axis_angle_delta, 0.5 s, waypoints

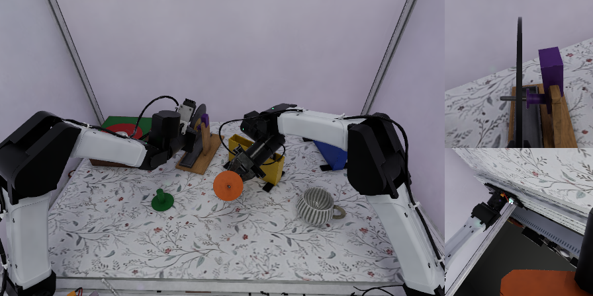R 266 7 160, -57 73 -38, -45 -67 -59, 20. L 503 135 156, 92 -21 -33, -29 -94 -20, 6. Camera -166 -6 654, 76 3 -65, 3 -100 -2

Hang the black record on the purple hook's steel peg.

right position: 0.0 0.0 0.0; gripper: 0.0
left position: -1.8 0.4 0.9; rotation: 0.56 -0.51 0.66 0.3; gripper: 3.0
